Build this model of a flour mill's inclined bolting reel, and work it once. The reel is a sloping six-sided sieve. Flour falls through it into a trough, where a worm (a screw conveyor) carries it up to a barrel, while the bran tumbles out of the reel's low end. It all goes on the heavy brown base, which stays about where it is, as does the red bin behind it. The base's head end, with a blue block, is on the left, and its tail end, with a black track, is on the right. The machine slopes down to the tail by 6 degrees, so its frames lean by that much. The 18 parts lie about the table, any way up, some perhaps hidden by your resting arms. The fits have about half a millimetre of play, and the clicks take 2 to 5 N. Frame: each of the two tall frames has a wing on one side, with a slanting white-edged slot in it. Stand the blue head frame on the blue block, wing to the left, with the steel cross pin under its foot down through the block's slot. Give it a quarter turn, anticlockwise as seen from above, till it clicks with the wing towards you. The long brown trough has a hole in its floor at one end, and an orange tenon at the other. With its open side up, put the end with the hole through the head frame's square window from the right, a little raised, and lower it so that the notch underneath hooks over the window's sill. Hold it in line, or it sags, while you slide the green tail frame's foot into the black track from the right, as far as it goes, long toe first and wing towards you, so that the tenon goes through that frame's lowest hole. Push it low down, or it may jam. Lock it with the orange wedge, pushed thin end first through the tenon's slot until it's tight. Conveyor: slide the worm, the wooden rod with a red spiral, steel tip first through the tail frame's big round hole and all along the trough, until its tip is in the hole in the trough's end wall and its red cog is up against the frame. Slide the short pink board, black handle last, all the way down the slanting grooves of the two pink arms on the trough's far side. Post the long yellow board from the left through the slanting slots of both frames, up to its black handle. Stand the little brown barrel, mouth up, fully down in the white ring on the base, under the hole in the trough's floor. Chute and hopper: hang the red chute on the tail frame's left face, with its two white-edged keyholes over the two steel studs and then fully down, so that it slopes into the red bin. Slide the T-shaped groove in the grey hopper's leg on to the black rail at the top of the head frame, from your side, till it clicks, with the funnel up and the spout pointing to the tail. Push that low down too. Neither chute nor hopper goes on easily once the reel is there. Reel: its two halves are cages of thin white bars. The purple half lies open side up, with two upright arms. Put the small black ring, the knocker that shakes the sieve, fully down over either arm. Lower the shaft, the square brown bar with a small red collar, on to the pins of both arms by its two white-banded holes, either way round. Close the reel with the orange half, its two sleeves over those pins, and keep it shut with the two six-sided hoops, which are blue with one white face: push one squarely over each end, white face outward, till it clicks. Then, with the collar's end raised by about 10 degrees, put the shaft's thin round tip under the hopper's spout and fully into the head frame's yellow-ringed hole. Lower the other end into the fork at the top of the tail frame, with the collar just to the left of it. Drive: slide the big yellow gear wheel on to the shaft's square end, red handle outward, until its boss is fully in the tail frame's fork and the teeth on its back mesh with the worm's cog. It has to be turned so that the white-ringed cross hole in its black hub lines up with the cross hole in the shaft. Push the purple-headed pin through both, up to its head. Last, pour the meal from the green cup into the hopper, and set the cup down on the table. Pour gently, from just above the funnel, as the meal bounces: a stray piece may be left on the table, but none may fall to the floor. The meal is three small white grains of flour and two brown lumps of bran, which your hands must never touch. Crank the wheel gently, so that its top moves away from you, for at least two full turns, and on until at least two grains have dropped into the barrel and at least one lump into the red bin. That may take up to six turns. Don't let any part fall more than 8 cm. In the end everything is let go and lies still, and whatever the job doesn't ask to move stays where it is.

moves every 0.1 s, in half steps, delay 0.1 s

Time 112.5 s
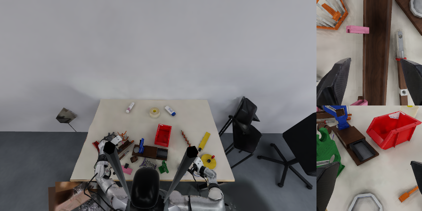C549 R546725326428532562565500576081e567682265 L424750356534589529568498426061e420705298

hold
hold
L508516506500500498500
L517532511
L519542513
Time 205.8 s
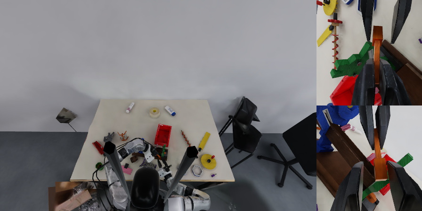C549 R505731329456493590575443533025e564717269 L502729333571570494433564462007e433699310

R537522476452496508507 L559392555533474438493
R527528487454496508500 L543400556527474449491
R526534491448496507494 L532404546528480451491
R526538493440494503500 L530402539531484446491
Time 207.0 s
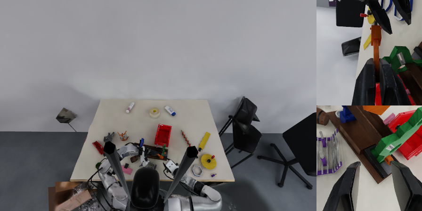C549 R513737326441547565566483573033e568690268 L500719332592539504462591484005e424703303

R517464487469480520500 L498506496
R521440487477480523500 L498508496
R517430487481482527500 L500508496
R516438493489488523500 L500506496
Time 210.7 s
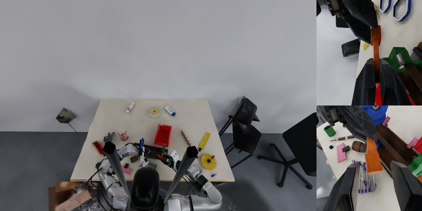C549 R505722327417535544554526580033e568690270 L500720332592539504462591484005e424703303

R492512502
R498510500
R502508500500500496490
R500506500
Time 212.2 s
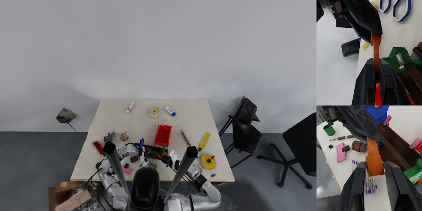C549 R504723327418537544554525580017e568692271 L500720332592539504462591484007e424704303

R500500500500500500484 L500500500500500500507
R496494500500500504486
R496496500500500504486
R496496500502500502486
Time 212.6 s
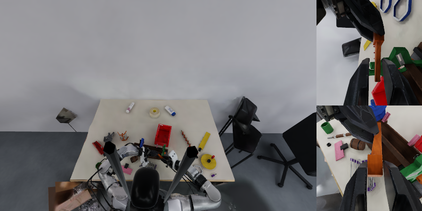C549 R505724327419538544555525580015e568692271 L500720332592539504462591485015e424704303

hold
hold
hold
hold
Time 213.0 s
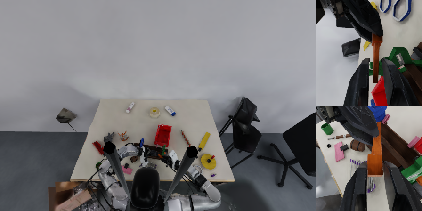C549 R504723327419537544555525580015e568690271 L500720332592539504462591485015e423703302

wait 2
R494474494508510496490 L482492499
R487450489517520489490 L462484500
R488446491521528489490 L450478497
R490454499520532491490 L446480499
R509470518518538495490 L452492510486488499540
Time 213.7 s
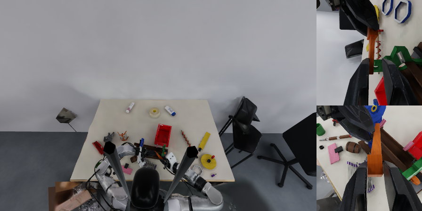C549 R504716326429538560568512572016e567684268 L492718332591540505461591485015e421701300

R523490521510540495490 L470484510475484487540
R538502534510542497490 L475488513467480484540
R548510540508544498490 L471494516465478484534
R554522539504544498490 L465498516465476486522
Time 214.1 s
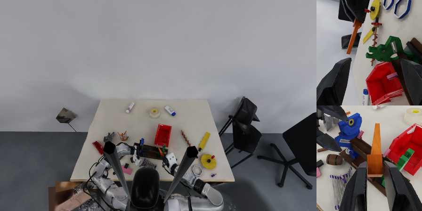C549 R508715331447535577584507555015e567684268 L487716333594534508470589467073e417700296

R558526537502544498490 L459500518465474486509
R560540529496542496490 L453504518463474488500
R563552523492542496490 L451504517463476488500
R552568505484534495490 L447506517467474490500
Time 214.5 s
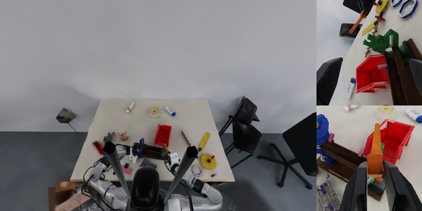C549 R517721335468536587594507532015e568691269 L480717336594531515482582445081e414699292

R542576494478528495490 L445508515469474490500
R527566489480518495490 L456508510478480493500
R517570481476512497490 L456508508478482493500
R509576476474510497490 L450510509478480495500
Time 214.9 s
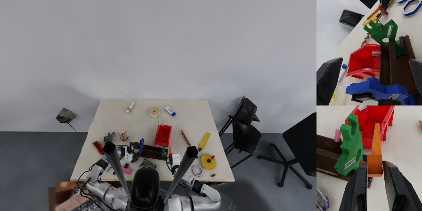C549 R523733334480547586598510518016e568697270 L472718338593530523493573432081e412698288

R503574474474508497490e498546500 L448510509478480495500
R493576474474510495490e492564506 L448510505478480495500
R485576475474514495490 L444510505478478495500
R483566479478514495490 L446510503478480495500
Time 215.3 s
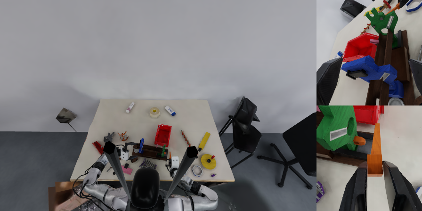C549 R521745330485560579599513508016e566707271 L462720339590532530503563423081e411696285

R469562480479510489490 L442510503476480493500
R453554484483508487490 L434512501472478493500
R455540488487502489490 L446508501478480495500
R468532498493500488490 L442508499478480493500
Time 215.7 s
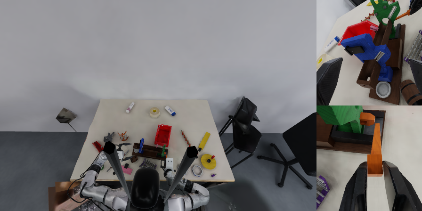C549 R513754328492568572599511501016e561719277 L453721339587533535514552416081e410694281

R470524510498500492490 L434514495472478491500
R470514508 L420514494467474488500
R488508503 L419510490465472486500
L423508488467472484500
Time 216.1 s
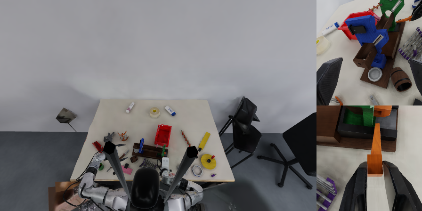C549 R510757329495570571600508499016e556724280 L442723337585534540528535410081e409692279

R496498498 L429504486471474483500
R494498498 L449504491479480487500
R494498498 L455502490481482489500
R494498498 L461504490482482491500
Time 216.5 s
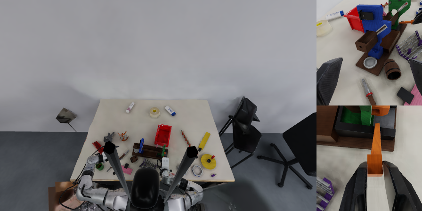C549 R510758329495570572600507500016e556724280 L434723335584532544540519410081e409691277

R496498498 L459506488482482491500
L467506490486486493500
L472506491486486495500
L472506493486486497500
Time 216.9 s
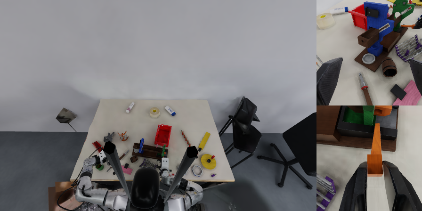C549 R510757329494569572600507501016e556724280 L430723334582531549548510413081e409690275

L472508491486484495500
L475510489486486493500
L475508489486486495500
L482506493488490499500
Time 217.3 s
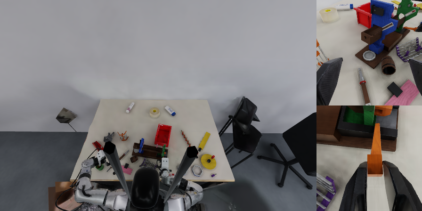C549 R510757329494569572600507501016e556724280 L427723333580530552554502416081e409688275

L486508495492494500500
L488508495494496502500
L488506497
L488508497496496504500
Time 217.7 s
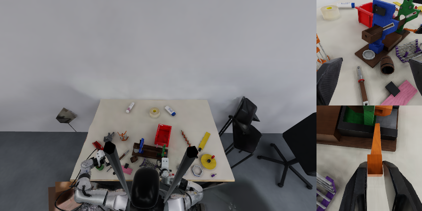C549 R510757329494569572600507501016e556724280 L427723333580530553555499417081e409688274

L488508497496496504500
L492506496
L494502498
hold
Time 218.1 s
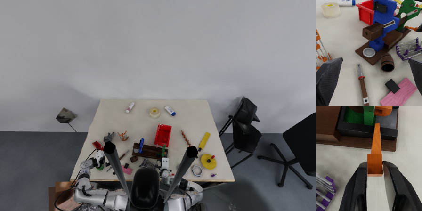C549 R510757329494569572600507501016e556724280 L425724332578532553556499417081e409688274

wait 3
R500500504502500498490
R500498508504500494490
R501498512504502494490
R501500512504502494490
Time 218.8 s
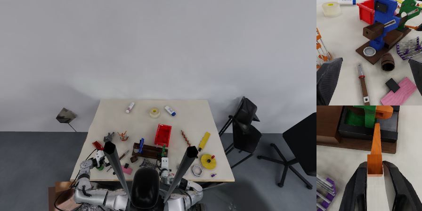C549 R509757330495568573600505502016e556724281 L425724332578532553557499418081e409688274

R503502510
R502502508
R502502508
R502502508
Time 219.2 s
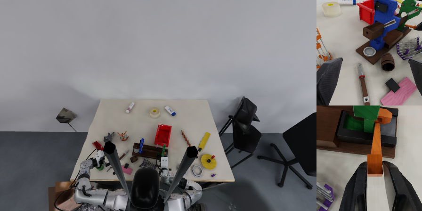C549 R510757331497567574600503501016e555724282 L425724332578532553557499418081e409688274

R500500508
R500500508
R501500512
R499500514
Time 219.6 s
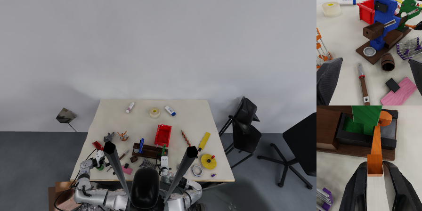C549 R510757332497568574600503502016e555724283 L425724332578532553557499418081e409688274

R499498518
R500500500500500500490
R500500500
hold
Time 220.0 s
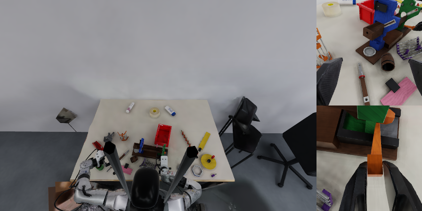C549 R510757332497568573600502502016e554724283 L425724332578532553557499418081e409688274

hold
hold
hold
R500500498
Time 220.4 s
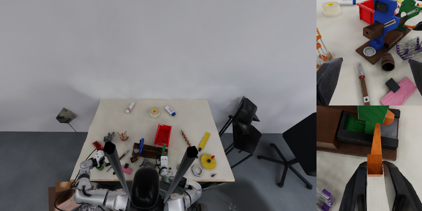C549 R509757332497568573600502502016e554724283 L425724332578532553557499418081e409688274

R500500496
R500500496
R500498494
R502498494
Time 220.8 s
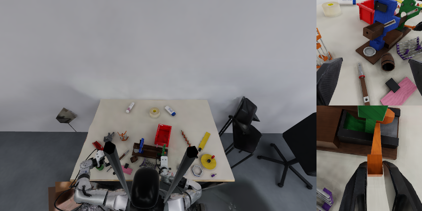C549 R509757332497568573600503502016e555724283 L425724332578532553557499418081e409688274

R502498494
R502498494500502500490
R502498496
R502498500
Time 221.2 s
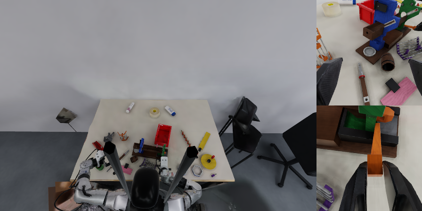C549 R510757331497568573600503501016e555724282 L425724332578532553557499418081e409688274

R502498502
R502498504
R502498508
R503498510
R505498510
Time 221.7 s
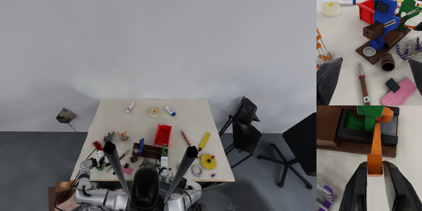C549 R510757332497568573600503501016e555724282 L425724332578533553557499418081e409688274

R503498510
R501498510
R503498514502502500490
R501498516
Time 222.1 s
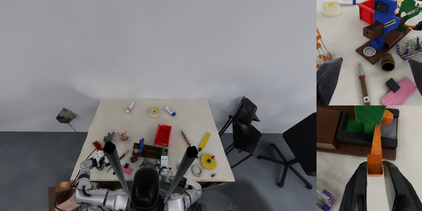C549 R509757332497568573600503501016e554724283 L425724332578533553557499418081e409688274

R503496522
R500500500500500500490
R500500500
hold
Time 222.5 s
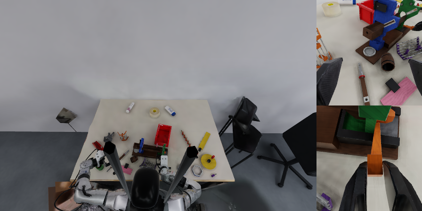C549 R509758333497569573600503501016e554724283 L425724332578533553557499418081e409688274

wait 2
R500498500
R502496498
R502496498502498500490
R502494496
R504496496504498500490
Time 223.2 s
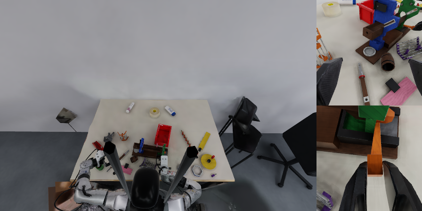C549 R509757333496568573600503502016e554724283 L425724332578533553557499418081e409688274

R504496494
R504496494
R502498494502498500490
R504498498
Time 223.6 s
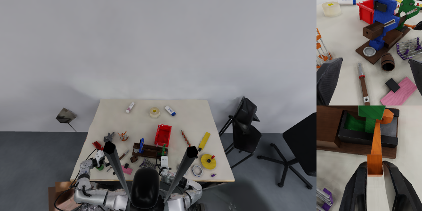C549 R510757332496567574600503503016e555724282 L425724332578533553557499418081e409688274

R504498500
R502498502
R502498504
R502498506
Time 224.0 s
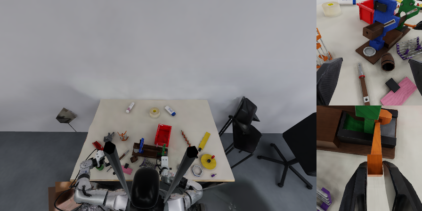C549 R510756332495567575600503504016e556723282 L425724332578533553557499418081e409688274

R504500508
R506502506
R504504504
R502502504
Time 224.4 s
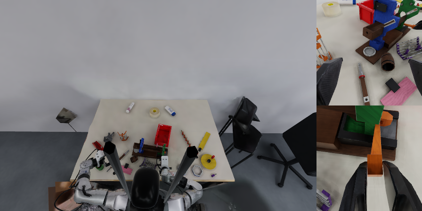C549 R510757333495567574600503504016e555723282 L425724332578533553557499418081e409688274

R500502504
R500498504
R500496502
R502496504
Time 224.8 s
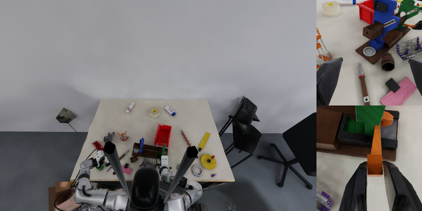C549 R510757333495567574600503504016e555723283 L425724332578533553557499418081e409688274

R504498506
R503498510
R503498514502502500490
R500500500500500500490
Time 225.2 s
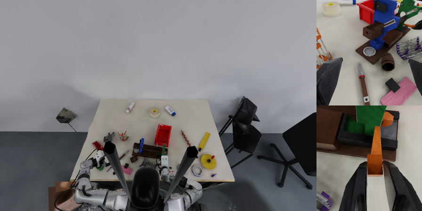C549 R510757333495567574600503504016e555723283 L425724332578533553557499418081e409688274

R500500500
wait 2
R502496500
R502494502502502500490
R502494508
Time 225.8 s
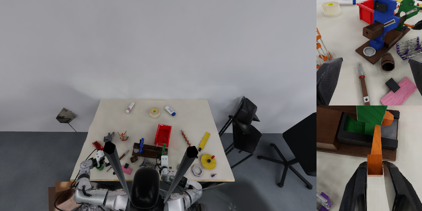C549 R510757333495567574600503504016e555723283 L425724332578533553557499418081e409688274

R503496514
R503498516
R503500516
R505500520
